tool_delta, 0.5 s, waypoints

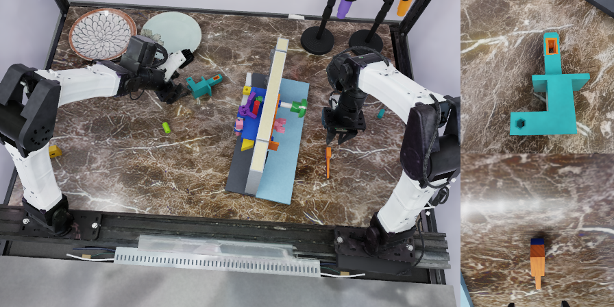R 297 853 399, -3 97 -26, 100 0 -8, 27. L -124 862 579, 59 72 38, 53 1 -85, 66. Camera 926, 2 92 39, 100 -2 0

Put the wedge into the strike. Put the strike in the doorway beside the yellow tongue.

R511500535499502500499 L505504532500502498499
